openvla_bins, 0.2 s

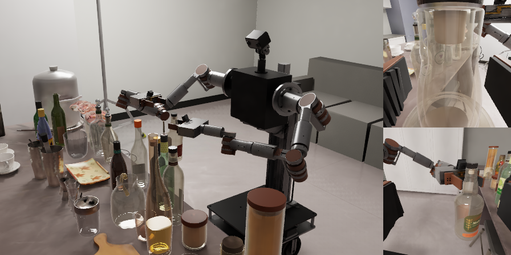R -172 -125 2007, 69 25 -68, -72 23 -65, 72. L -81 -16 1851, -88 -15 46, 48 -30 82, 56. Base. Camera 842, 0 -94 -34

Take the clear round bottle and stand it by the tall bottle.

128 128 128 128 128 128 255 103 134 116 128 109 125 162 128 128 128
